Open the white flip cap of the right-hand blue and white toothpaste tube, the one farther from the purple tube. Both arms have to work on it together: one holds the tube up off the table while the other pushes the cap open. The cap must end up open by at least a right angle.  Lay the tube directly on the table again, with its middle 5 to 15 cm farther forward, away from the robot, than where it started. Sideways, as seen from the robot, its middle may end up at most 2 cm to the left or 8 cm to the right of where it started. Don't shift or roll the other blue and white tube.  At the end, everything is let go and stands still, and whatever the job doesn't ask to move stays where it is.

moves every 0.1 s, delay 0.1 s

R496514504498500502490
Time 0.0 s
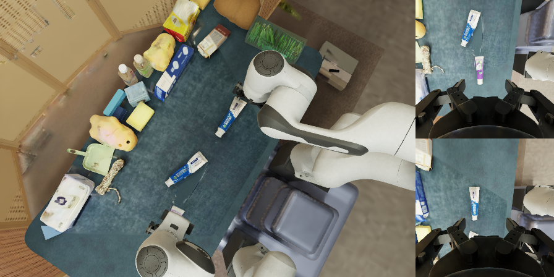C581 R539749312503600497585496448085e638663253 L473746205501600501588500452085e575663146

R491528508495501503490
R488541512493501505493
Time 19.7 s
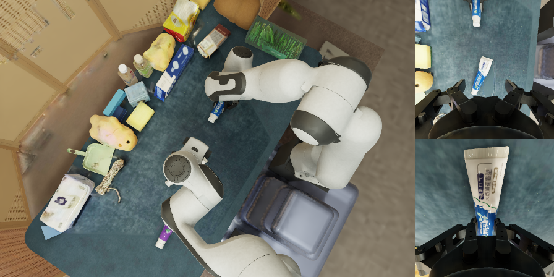C581 R514815326480592465586499448030e572666292 L487768263505599510585501448085e546654170

R499470502497500502490 L503519550503500498500
R499469502497500502490 L504520552503499498500
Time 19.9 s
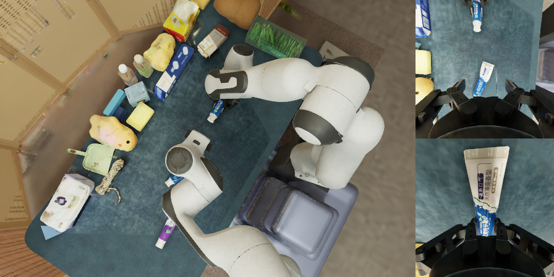C581 R514813326479591464586500449030e573665292 L489771269506599511585500448085e542655174

R500471501497501501490 L503518548503499499500
R499471501497501501490 L505519550503499499500
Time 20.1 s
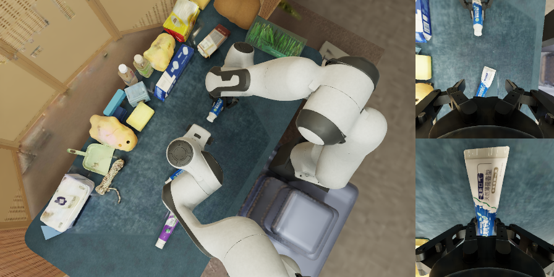C581 R513810326477590462586501450030e575664292 L490773275507599512585500448085e539656178

R497471501496501501490 L505520551503499499500
R497473501496501500490 L504518548503500499500
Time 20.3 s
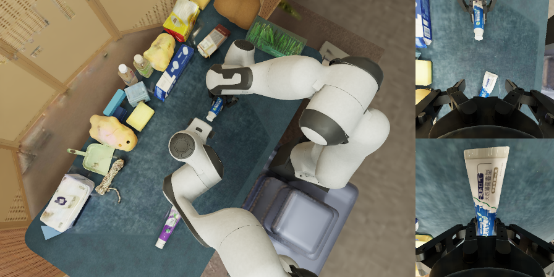C581 R512807326476589461586501450030e576663291 L491776281507599512585500448085e535657182

R495474502496502500490 L505520550504500498500
R493475502497502500490 L506521551504500498500
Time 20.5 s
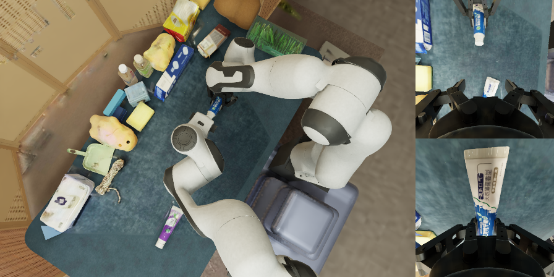C581 R511805326475588459587501450030e577663291 L492778286508599513585500448085e532658186

R493477502497502500490 L506519548504499498500
R497481501 L507521549503499498500
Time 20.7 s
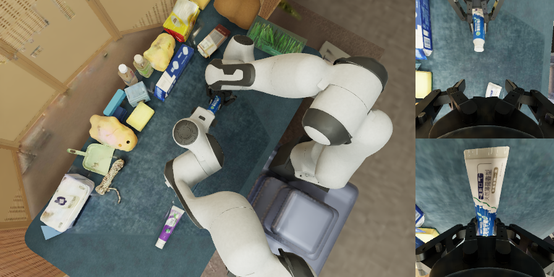C581 R509803326474587458586501450030e578662291 L494781292509599514585500448085e529660190

R500485501 L508521548504499498500
R503488501 L507520546504499498500
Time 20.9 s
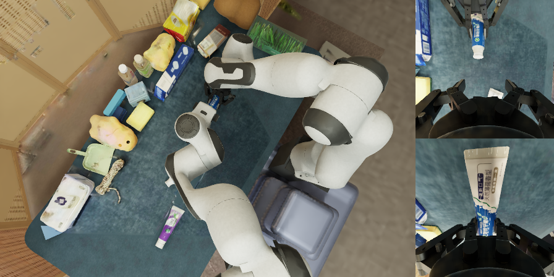C581 R508802327474586457586501450030e578662291 L496784297509598515585500448085e526662194

R504489501 L504515537503499499500
R504489501 L503513532503499499500
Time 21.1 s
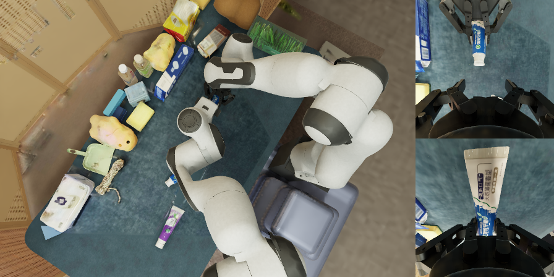C581 R508801326473586457586501450030e578662291 L497787302510598515585499448085e524664197

R504489501 L503511529503499499500
R504490501 L502509527503499499500
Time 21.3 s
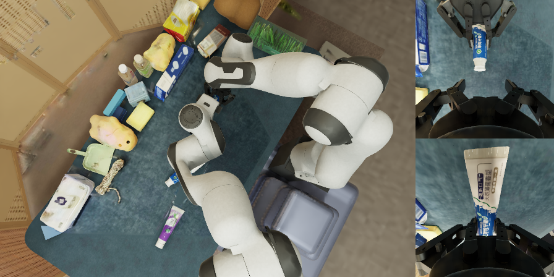C581 R508801327474586457586501449030e578662291 L498789305511598515585499448085e523666200

R503492500 L502508524503499499500
R502495499 L501507522503499499500
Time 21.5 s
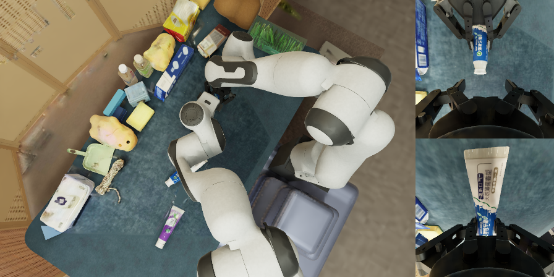C581 R508799327474586457586500449030e579662291 L499790307511598516585499448085e522667202

R502499498 L500506521503499500500
R502501497 L500506520503499500500
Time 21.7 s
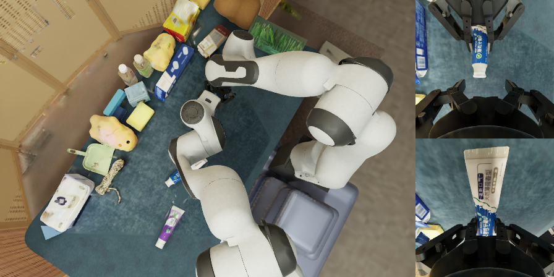C581 R508798327474586457586500448030e580661290 L500792309512598516585498447085e521668203

R503501497 L500505519503499500500
R502501497 L500505519503499500500
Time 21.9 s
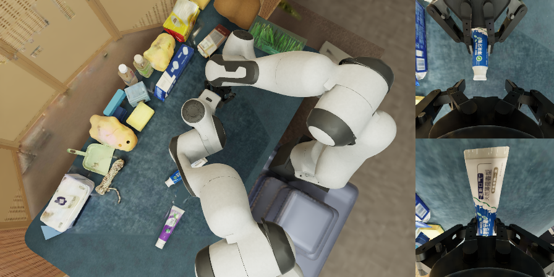C581 R508798327474586457586500448030e580661290 L501792310512598516585499447085e521669204

R502501497 L499504516503499500500
R502501497 L497502514503499500500
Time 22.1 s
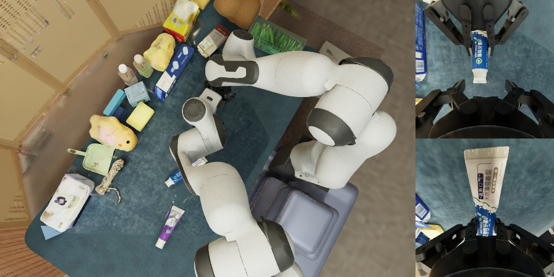C581 R508798327474586457586500448030e580661290 L501793311512598516585499447085e520670205

R502501497 L496501512503499500500
R502501497 L495500511503499500500
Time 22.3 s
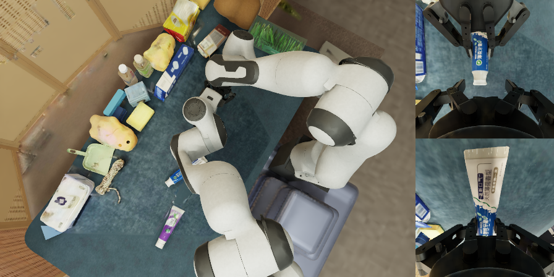C581 R508798327474586457586500448030e580661290 L502794312512598517585499447085e520670206

R502501497 L496499510
R502501497 L496499510
